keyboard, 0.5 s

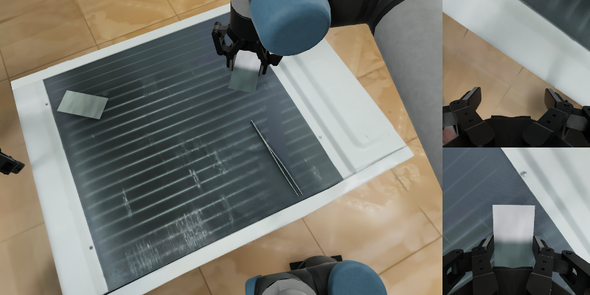R 51 488 375, 0 100 0, 97 0 -23, 50. L -410 514 193, 1 100 4, 85 1 -53, 85. Camera 834, 0 93 38, 100 0 0

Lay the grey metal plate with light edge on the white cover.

R> d104 f4 w54 x20
